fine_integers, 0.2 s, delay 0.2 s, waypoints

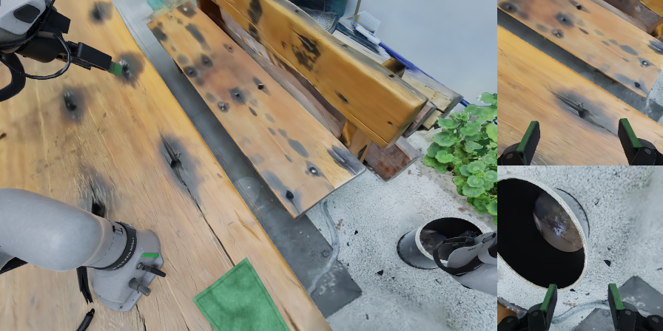R 395 -462 369, 4 0 -100, -100 -4 -4, 64. L 345 526 1078, 45 -1 -89, -2 -100 0, 91. Camera 76 -6 1404, 36 33 -87, 38 -91 -19
39502,-46174,36853,-22418,21618,-539,6351,34473,52605,107790,30544,-377,7227,9080

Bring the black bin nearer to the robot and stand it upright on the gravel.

done
